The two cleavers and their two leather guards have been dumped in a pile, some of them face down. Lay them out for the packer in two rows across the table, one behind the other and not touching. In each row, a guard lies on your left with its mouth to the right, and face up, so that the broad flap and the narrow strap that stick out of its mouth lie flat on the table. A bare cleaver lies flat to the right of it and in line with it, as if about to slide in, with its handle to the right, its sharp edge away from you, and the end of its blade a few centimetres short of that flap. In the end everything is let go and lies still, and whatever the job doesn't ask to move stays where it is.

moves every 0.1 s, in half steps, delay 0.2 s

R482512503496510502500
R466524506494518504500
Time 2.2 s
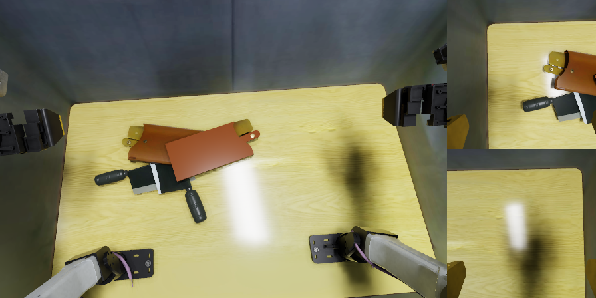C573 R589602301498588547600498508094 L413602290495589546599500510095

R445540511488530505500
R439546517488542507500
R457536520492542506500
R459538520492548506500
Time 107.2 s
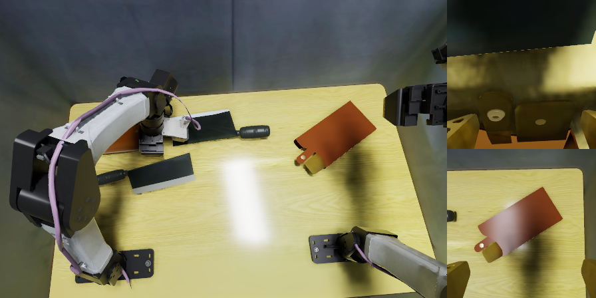C573 R589602301497589546600498509088 L447673309476597497508499400093

L506480502
L508462502
L510428502
L512394503502500494500
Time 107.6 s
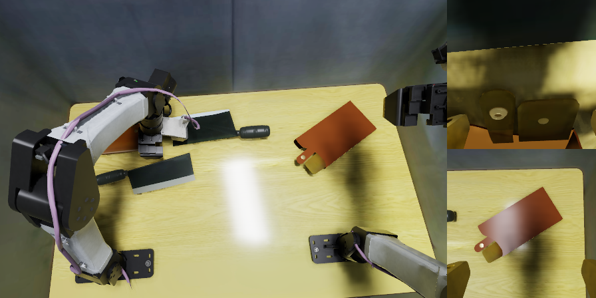C573 R589602301497589546600498509088 L447673309476597497508499400093

L512380501502500494500
L510384492
L507424482502476496500
L505460478504452496500
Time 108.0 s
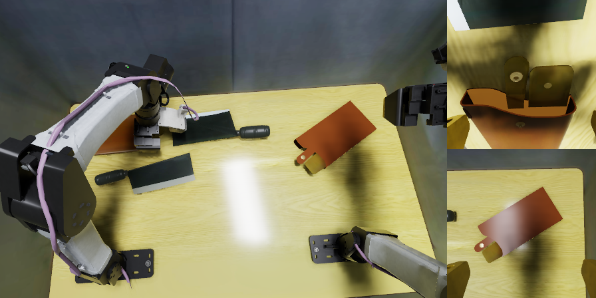C573 R589602301497589546600498509088 L448658313477597501508503400093

L503482478512414497500
L507486486520388497500
L508486492528370497500
L510486494530360497500
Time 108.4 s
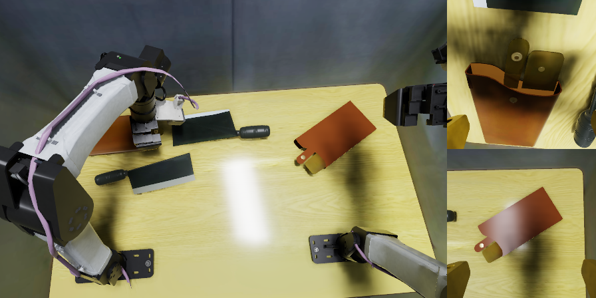C573 R589602301497589546600498509088 L448655311476597498537507407093

L510486496532354498500
L510486498534352498500
L510486500534352498500
L510486500536352498500
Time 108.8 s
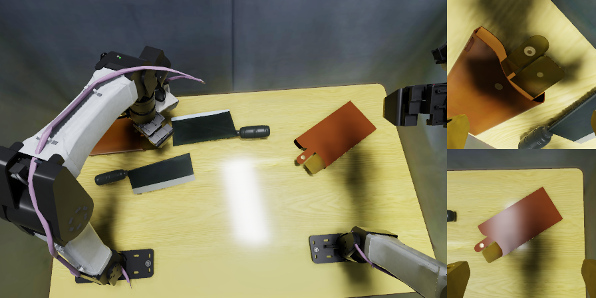C573 R589602301497589546600498509088 L448654310476597497585519451093

L510486502536350498500
L510486502536350498500
L510486502536350498500
L510486502536350498500
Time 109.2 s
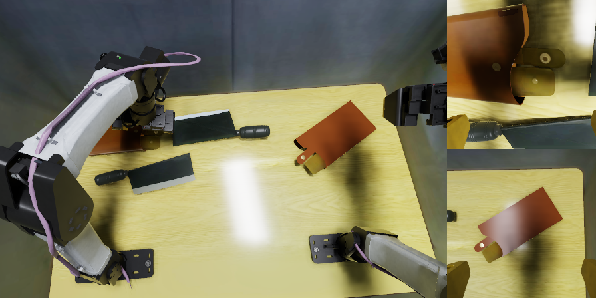C573 R589602301497589546600498509088 L448655310476597496595524519093

L510486502536352498500
L508486502536350498500
L508486502532366498500
L508486502528382497500
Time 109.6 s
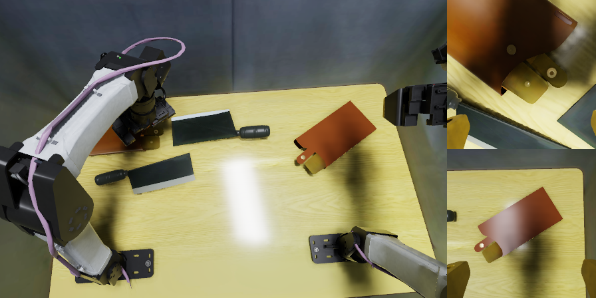C573 R589602301497589546600498509088 L448655310477597495559518578093

L489484479522410493500
L468482456517432489500
L470482459511456488500
L464478458511464486500
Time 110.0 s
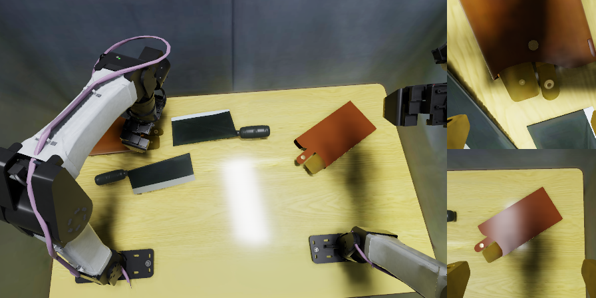C573 R589602301497589546600498509088 L447655307479598495517509598093

L464484456511468484500
L455490438507466482500
L466488454507472486500
L468488458509474484494
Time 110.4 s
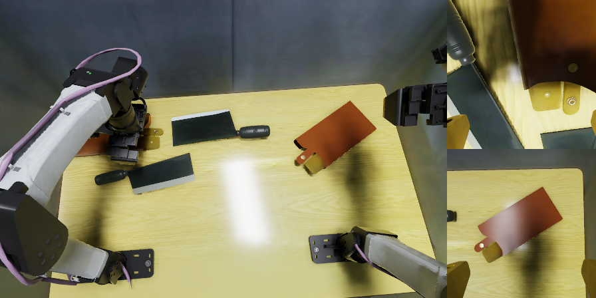C573 R589602301497589546600498509088 L438653298485599494500506600093

L466494454509474484494
L461498442507472482500
L470492461507478486500
L481502473507484488492
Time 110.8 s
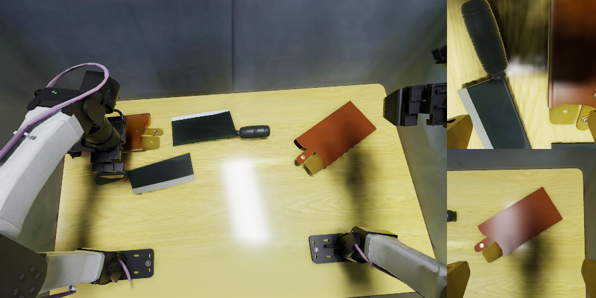C573 R589602301497589546600498509088 L431652289491599495486504599088

L489512479505488488492
L487520475504488490490
L487514479506490490494
L494506490506494492500
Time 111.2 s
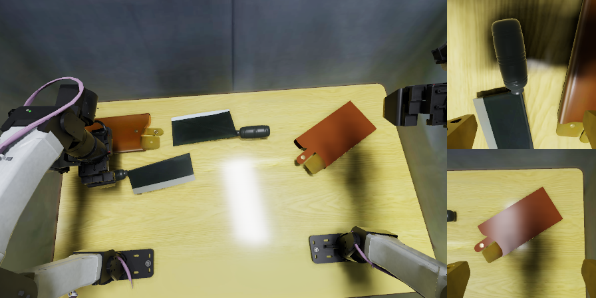C573 R589602301497589546600498509088 L426654284496600495478504597078

L498506498506496494492
L502510502506498494492
L502516500504498494500
L502514500504498494500
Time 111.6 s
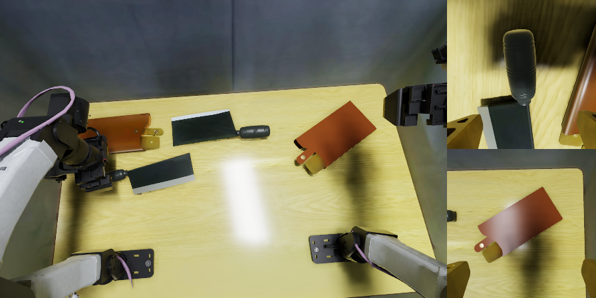C573 R589602301497589546600498509088 L425655282497600496475503597068

L502514502504498496500
L502512502504500496500
L504508502
L504502502
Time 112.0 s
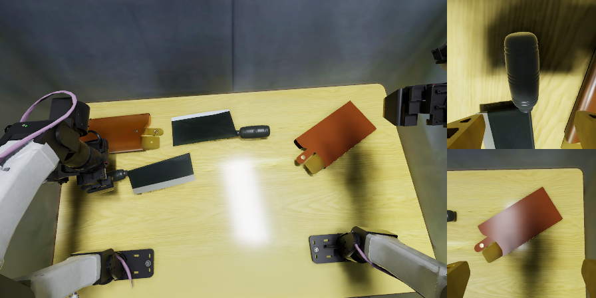C573 R589602301497589546600498509088 L425658281498600497474503597068

L504500502
hold
hold
hold
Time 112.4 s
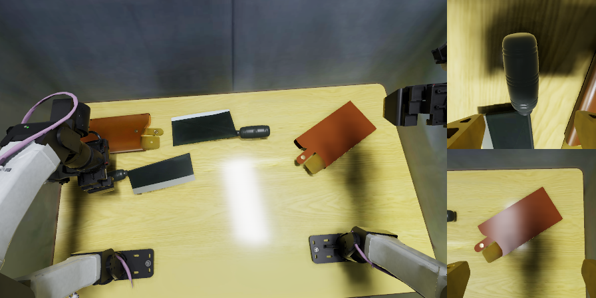C573 R589602301497589546600498509088 L424659282498600497474502597068

hold
hold
hold
hold
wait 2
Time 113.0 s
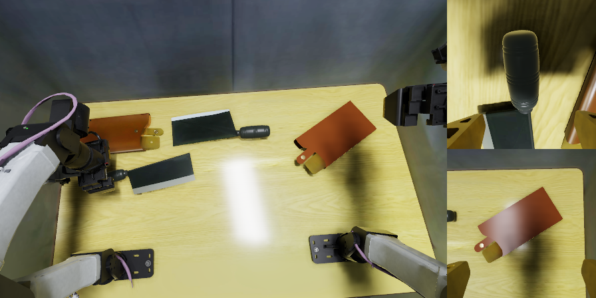C573 R589602301497589546600498509088 L425658282500600498474502597068

hold
L502516498500500500495
L502532496502498500495
L504550494502498500493
L506556498504498500495
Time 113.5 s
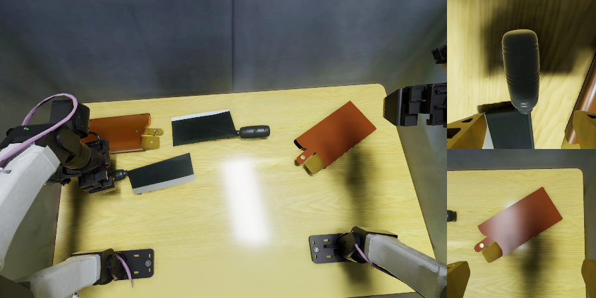C573 R589602301497589546600498509088 L425661281500600498474502597064

L506556506
L503554512
L503548514
L503542514
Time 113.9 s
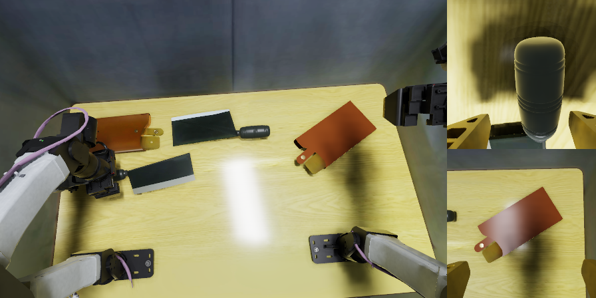C573 R589602301497589546600498509088 L425669278500600498474502597060

L503528512
L504516510
L504508506500498500460
L504506502498498500460
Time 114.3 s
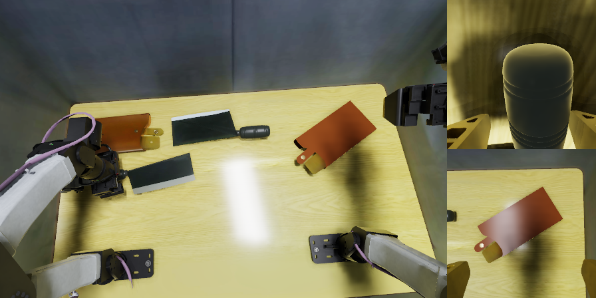C573 R589602301497589546600498509088 L425673280500600500474500597060

L504508500496498500460
L504508498496498500469
L504506498496498500469
L504506498496498500469
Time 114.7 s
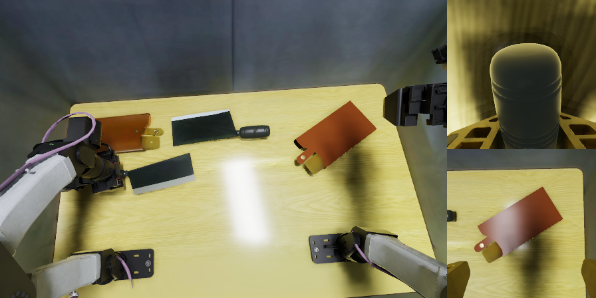C573 R589602301497589546600498509088 L425673280500600501474499597032

L504484498
L504462498
L504424500
L506388506
L521374519502506500490
L537382522500512500490
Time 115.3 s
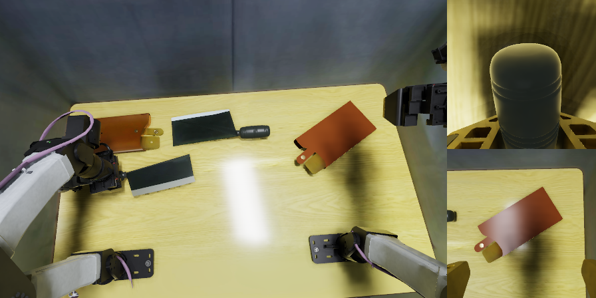C573 R589602301497589546600498509088 L425667280499600499474501597032

L565420515494520500490
L582452512490524500490
L576474510490522500490
L577488514492522502490
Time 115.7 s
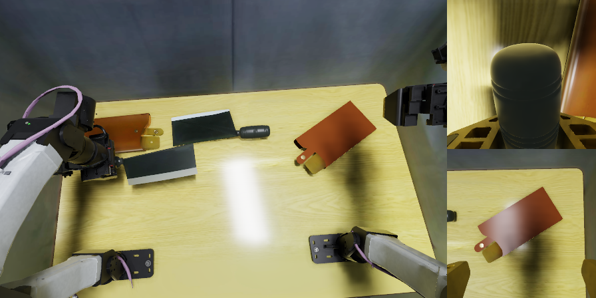C573 R589602301497589546600498509088 L432652286499600502485498599032

L579488520496522500490
L591490524498526500490
L567488521500516500490
L569490515500516500490
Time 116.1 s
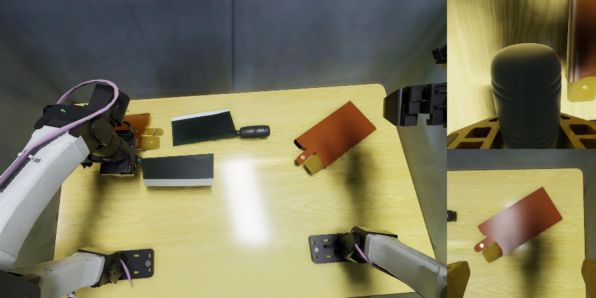C573 R589602301497589546600498509088 L445653287497600498501502600032

L576490512500520500490
L591490514500526500490
L576490512500520498490
L572490509500518498490
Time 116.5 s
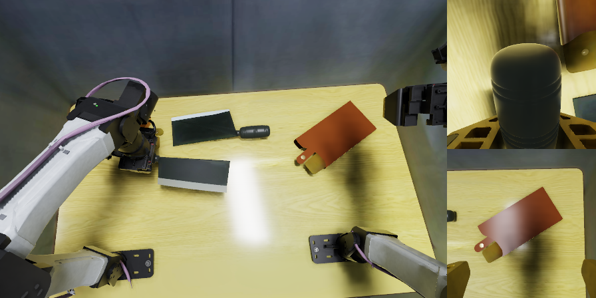C573 R589602301497589546600498509088 L456654289496600498515503599032

L576492506500520498490
L562490507500536498490
L546490504498552498490
L520486503498576498490
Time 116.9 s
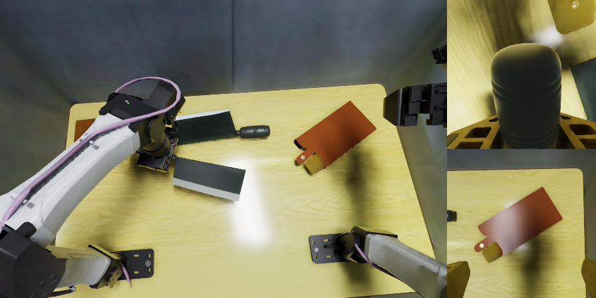C573 R589602301497589546600498509088 L466654290496600498527503596032

L510486506498596498490
L510486504496612498490
L510486504496620498490
L510486504496624498490
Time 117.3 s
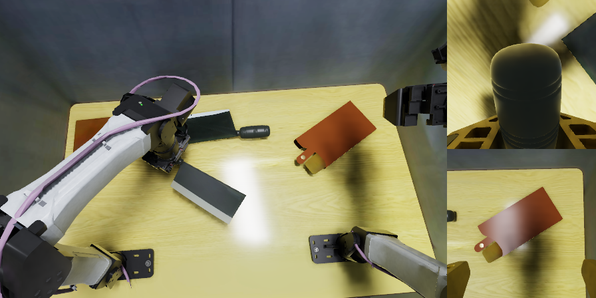C573 R589602301497589546600498509088 L468654289496600498563504578032

L510488504496626498490
L510488504496628498490
L510488504496628498490
L510488504496628498490
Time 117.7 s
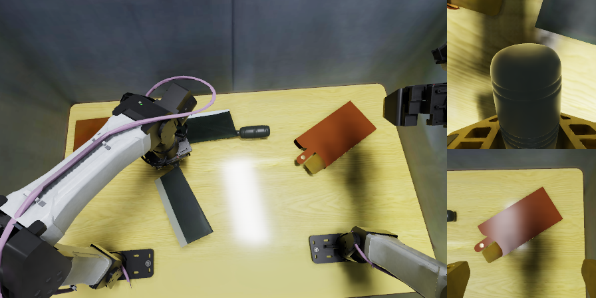C573 R589602301497589546600498509088 L468654289495600499595505530032

L510488504496628498490
L510488504496630498490
L510488504496630498490
L508488504498616498490
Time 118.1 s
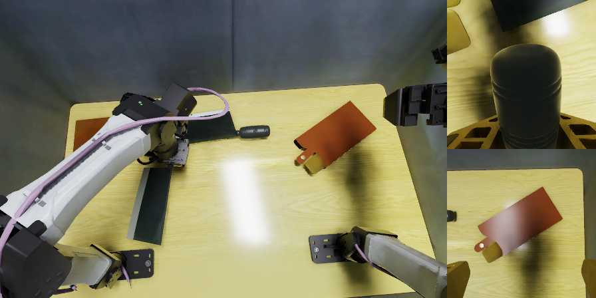C573 R589602301497589546600498509088 L468654289496600499595504470032

L508488504498600500490
L538490502498578500490
L566492497500562500490
L562492497500542500490
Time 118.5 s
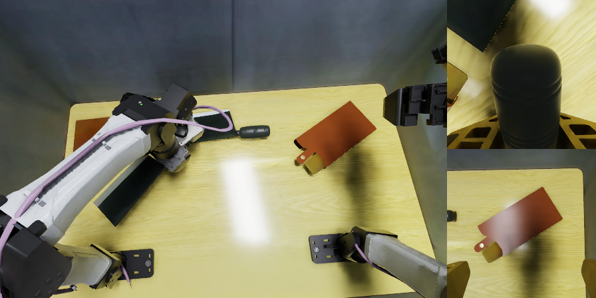C573 R589602301497589546600498509088 L468654289496600499569502428032

L573492489500536500490
L577492490500530502490
L589494490500532502490
L573494489500526504490
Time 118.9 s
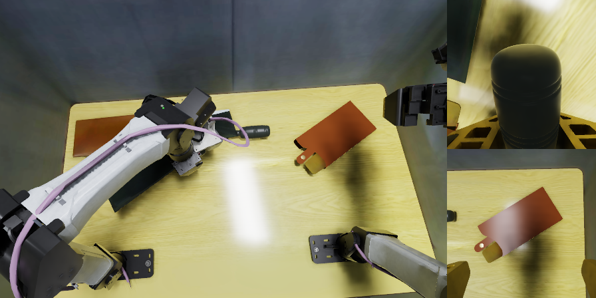C573 R589602301497589546600498509088 L479655288497600498553500415032

L569494481500526504490
L567492477500524504490
L579492474500528504490
L567492477500524504490
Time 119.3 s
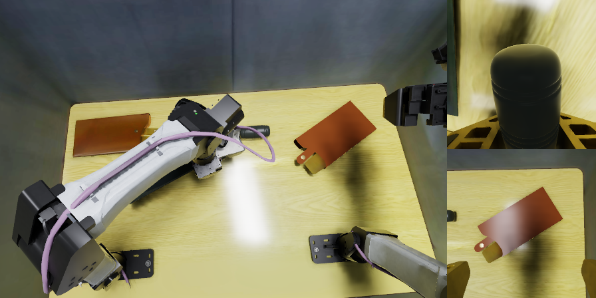C573 R589602301497589546600498509088 L491656286497600499540500408032

L565494473500524504490
L564494467500524506490
L574496461500528506490
L560494469500524504490
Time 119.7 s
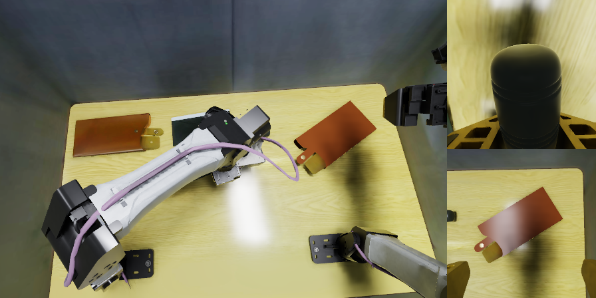C573 R589602301497589546600498509088 L504657281497600499526500404032

L558502465500522504490
L552508464500520506490
L547510470500518506490
L537522474500516504490
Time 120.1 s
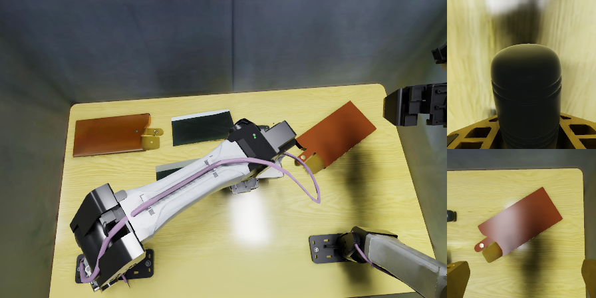C573 R589602301497589546600498509088 L513658277496600499516499401032

L525526479502512504490
L519528487502508502490
L516530491502506502490
L512530491
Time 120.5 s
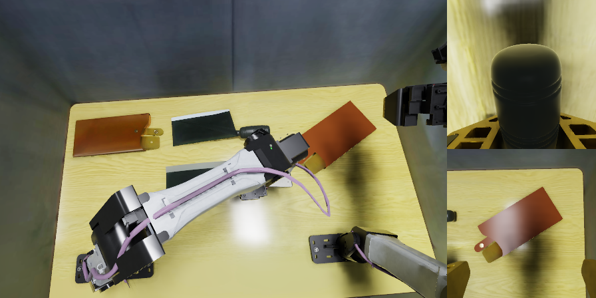C573 R589602301497589546600498509088 L517662273496600499510499401032

L510526492
L508522494
L506520494
L506522494
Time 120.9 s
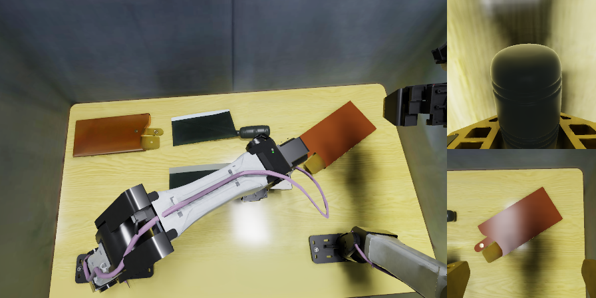C573 R589602301497589546600498509088 L518666273495600498509499400032

L506522494
L506518494
L506512494
L506506494
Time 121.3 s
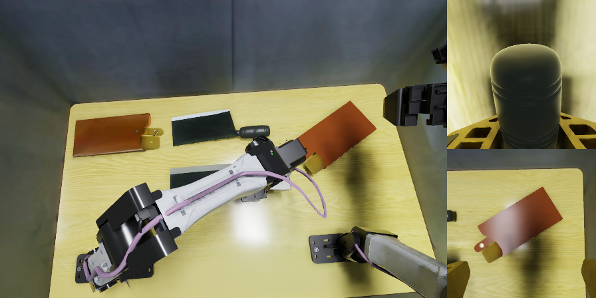C573 R589602301497589546600498509088 L518669273496600498509499400032

L504504494
L504504492
L502504492
L502504492
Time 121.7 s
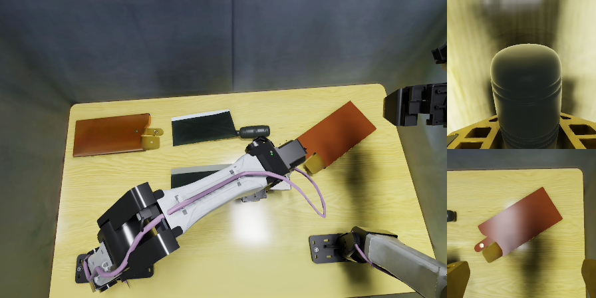C573 R589602301497589546600498509088 L518669273496600499509499400032

L502504492
L504502492
L504502492
L502502494
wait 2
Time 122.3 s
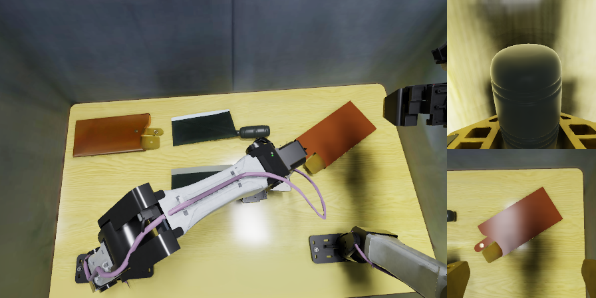C573 R589602301497589546600498509088 L519670272496600499509499400032

hold
L502506498
L502510498
L502518498502500498490
L504522500504500496490
L504522500504500494490
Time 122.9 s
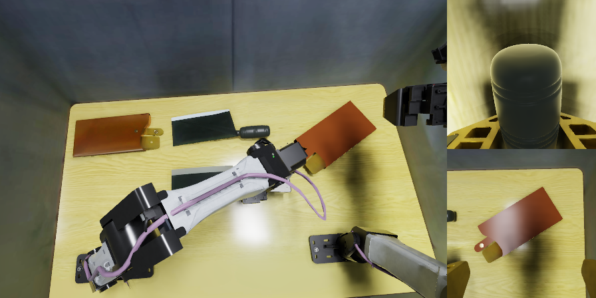C573 R589602301497589546600498509088 L519671272495600498508499400032

L508514502504500494490
L508510502504500494537
L508510502504500494537
L508508502504500496530
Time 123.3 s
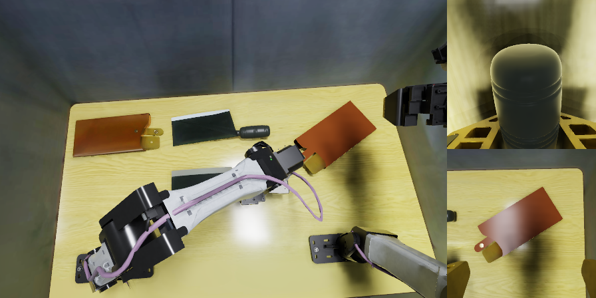C573 R589602301497589546600498509088 L518673271496600499508499400037

L506508502
L506490504
L506472502
L504442502
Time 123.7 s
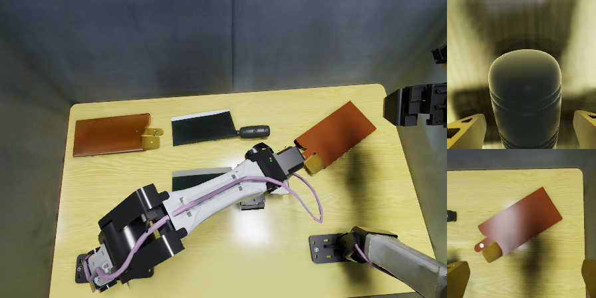C573 R589602301497589546600498509088 L518673271496600500508500400067

L504416504
L504420502502498494500
L486414503502492494500
L470412503504488494500
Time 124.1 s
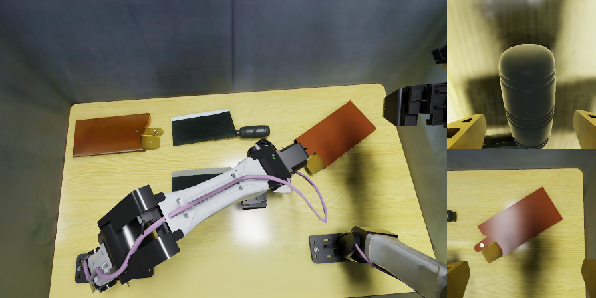C573 R589602301497589546600498509088 L519666272496600500508501400067

L470422505504486494500
L457426512506478492510
L441434517506470490510
L437448517506468492506
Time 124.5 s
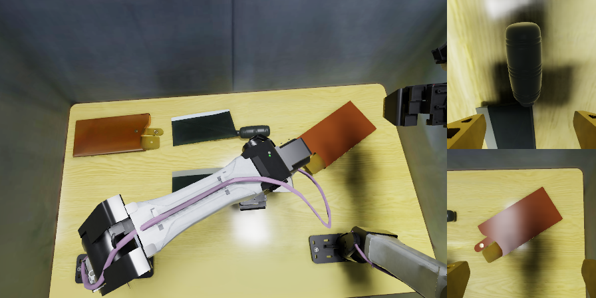C573 R589602301497589546600498509088 L516655271499600502510502401071

L427452517508464492512
L429456517510462490511
L431462517510462490506
R494512496500496494500 L431460523513460489505
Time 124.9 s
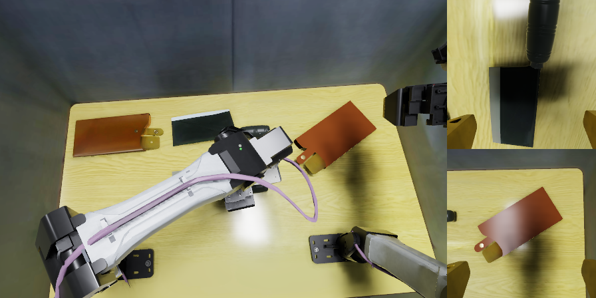C573 R589602301497589546600498509088 L504647273500600505525505403087

R488524491501494486500 L431458525513460487505
R484532489501494482500 L435462525513462487500
R479534487505490476500 L435460525513462487500
R481538487509492470500 L433460525513460487500
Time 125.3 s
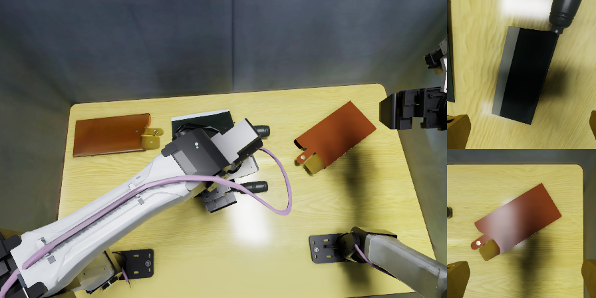C573 R587607300500590543599494512088 L492641275503599510541508409091

R482540489509492468500 L433466521511462488500
R484540491510494466486 L429464521513462489500
R486540495512494465486 L425464519510462490500
R488540495512496467492 L429466517510462490500
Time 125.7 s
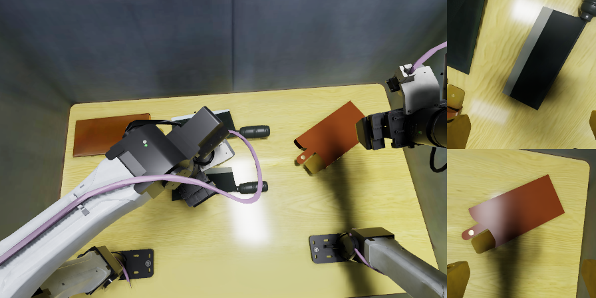C573 R582615296509589544596480521082 L481635278506598517557510418091

R488540493512496467480 L427466519510462490500
R488538493514496465480 L425466517510462490500
R486536493514496467490 L429468517510464490500
R486538491514498467492 L427466517510464490500
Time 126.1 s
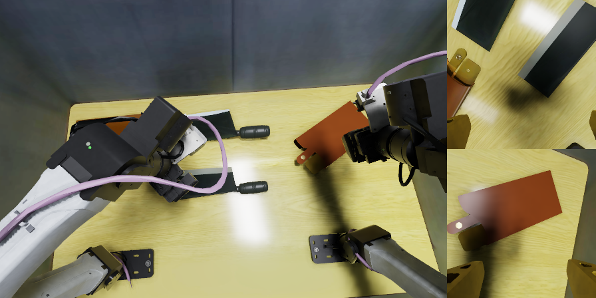C573 R578624293520587546588464530055 L469629280506597522571511431091

R488538491514498467492 L425466517510464490500
R488538491513498469500 L429468515508464490500
R488540491512498467500 L431464515510464490500
R486544491512498465500 L431460517513466489500
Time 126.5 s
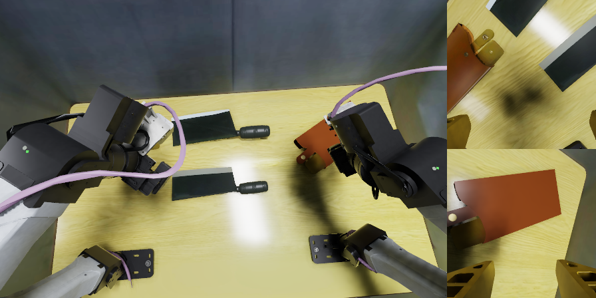C573 R573632290530582549578449536048 L456623282505596528583512446091

R486544491510498464500 L437456519513468487500
R486544489512496465500 L435450521515468487500
R486544489514496465500 L435448521517468485500
R486540489512494467500 L441454519515472487500
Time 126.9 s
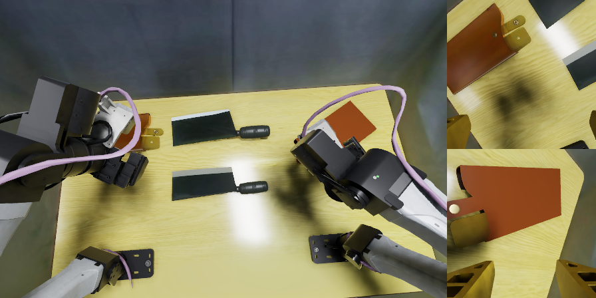C573 R569640287541575552566436540048 L444619284501595532592511463091

R488542489511494469500 L439452519517472487500
R488542489513494469500 L439450521517474487500
R489540487511494469500 L439452521517474487500
R492542492511496472500 L441454521517476487500
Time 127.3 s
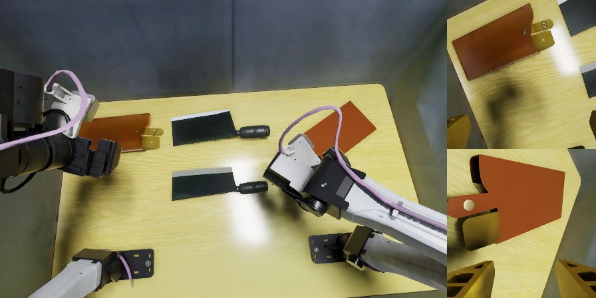C573 R565649285549567556552426543048 L432613286498593536598509482091

R498538496511496478500 L449460524515478489500
R502532496511498484500 L455466524513482489500
R502526498511496486500 L463472524510484490500
R502516500509498488500 L477480521510490492500
